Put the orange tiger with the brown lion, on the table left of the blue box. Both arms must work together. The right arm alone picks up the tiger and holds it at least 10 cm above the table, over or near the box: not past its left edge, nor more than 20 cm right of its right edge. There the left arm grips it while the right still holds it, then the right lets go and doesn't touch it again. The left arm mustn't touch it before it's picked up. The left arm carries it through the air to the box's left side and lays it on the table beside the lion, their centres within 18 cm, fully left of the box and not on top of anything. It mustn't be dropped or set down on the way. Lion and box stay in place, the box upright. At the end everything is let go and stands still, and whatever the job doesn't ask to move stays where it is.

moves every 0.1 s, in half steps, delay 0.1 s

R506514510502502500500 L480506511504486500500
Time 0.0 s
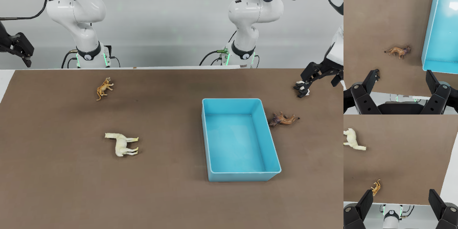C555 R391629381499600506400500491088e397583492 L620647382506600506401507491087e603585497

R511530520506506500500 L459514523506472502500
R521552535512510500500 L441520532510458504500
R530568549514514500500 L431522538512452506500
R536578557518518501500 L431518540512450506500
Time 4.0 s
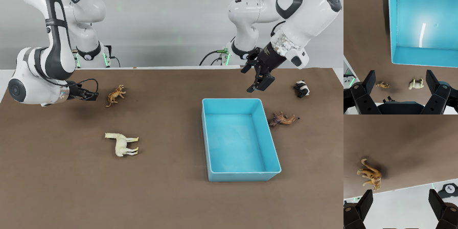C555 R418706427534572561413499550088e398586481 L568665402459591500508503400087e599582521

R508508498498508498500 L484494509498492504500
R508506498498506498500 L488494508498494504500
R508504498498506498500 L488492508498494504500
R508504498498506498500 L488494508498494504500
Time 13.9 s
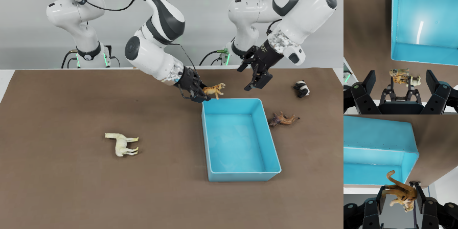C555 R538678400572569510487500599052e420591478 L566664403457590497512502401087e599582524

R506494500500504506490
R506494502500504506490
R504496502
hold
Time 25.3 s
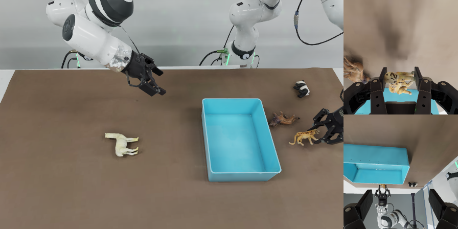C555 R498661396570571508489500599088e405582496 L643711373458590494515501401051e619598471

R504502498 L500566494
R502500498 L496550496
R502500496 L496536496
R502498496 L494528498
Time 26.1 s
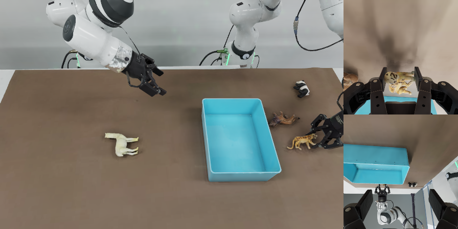C555 R499661396570571508488500599088e405583496 L644717372457590494515501401057e620601468

L496518498502500502530
L506488498502500502519
L514458498500500500507
L520426503
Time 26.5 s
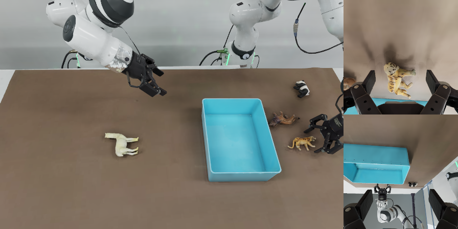C555 R499661396570571508488500599088e406583496 L644719371457590495515501401087e621602467

L522404511
L519404519
L519404525
L517412527508500496500
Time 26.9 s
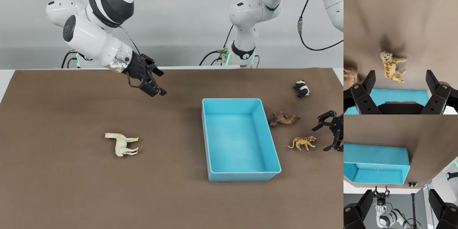C555 R499661396570571508488500599088e406583496 L647707369455589492514499401087e621600469

L515424528508500496500
L513436528510500494500
L511454530510498494500
L511462530510498494500
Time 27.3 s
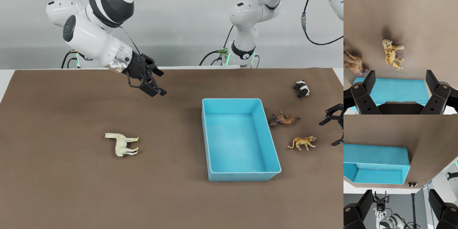C555 R499661396570571508488500599088e406583496 L648698369454588492514498401087e621599472

L511466530510498494500
L511466532510500494500
L511466532510500492500
L511466532510500492500
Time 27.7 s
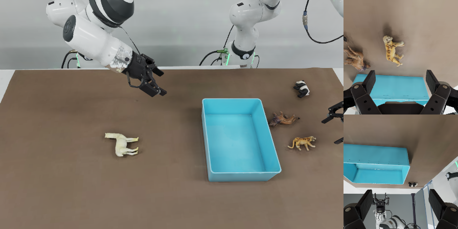C555 R499661396570571508489500599088e406583496 L649695369454588492514499401087e621598472

L509466532510498492500
L509466532508498492500
L509472532508498494500
L509478532510500494500
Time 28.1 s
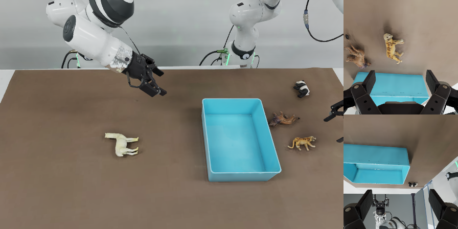C555 R499661396570571508489500599088e406583496 L649691368454588492514498401087e621598473

L509484532510500494500
L509488530510500492500
L509490530510498492500
L507490530510498492500
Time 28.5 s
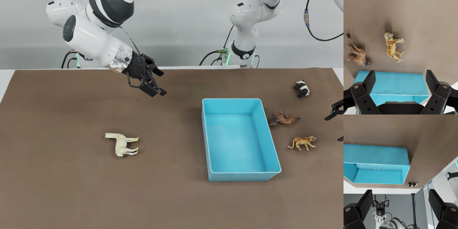C555 R499661396570571508489500599088e406583496 L649691369454589493514499401087e621597474

L505488524506498494500
L501490518
L498496512
L494502510
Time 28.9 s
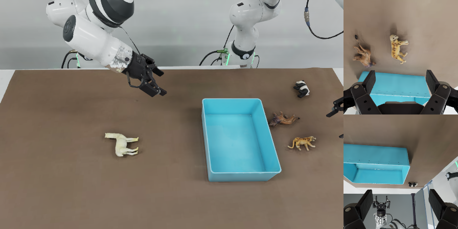C555 R499661396570571508489500599088e406583496 L651689372457590495515502401087e621596475

L492506506
L494506504
L498504500
L502502496
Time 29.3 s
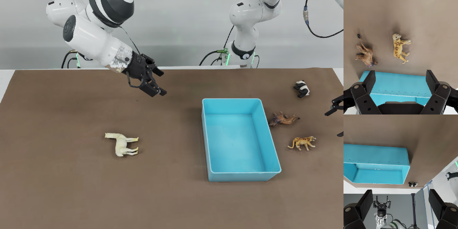C555 R499661396570571508489500599088e406583496 L649689373456590496514503401087e620596475

L504500496
L504500494
L502500496
hold
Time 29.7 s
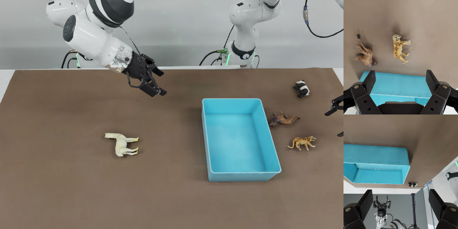C555 R499661396570571508489500599088e406583496 L650689373457590495515502401087e620596475

hold
hold
hold
hold
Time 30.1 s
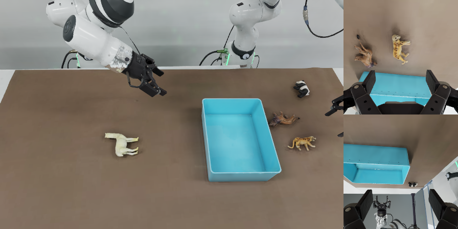C555 R499661396570571508489500599088e406583496 L650689373457590495515502401087e620596475

hold
hold
hold
hold
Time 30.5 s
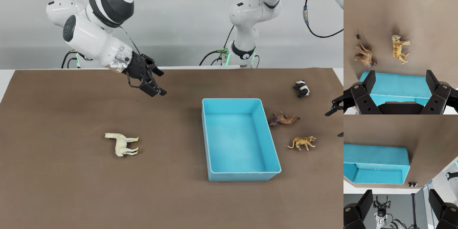C555 R499661396570571508489500599088e406583496 L650689373457590495515502401087e620596475

hold
hold
hold
hold
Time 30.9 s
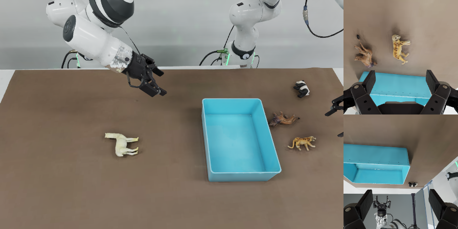C555 R499661396570571508489500599088e406583496 L650689373457590495515502401087e620596475

done
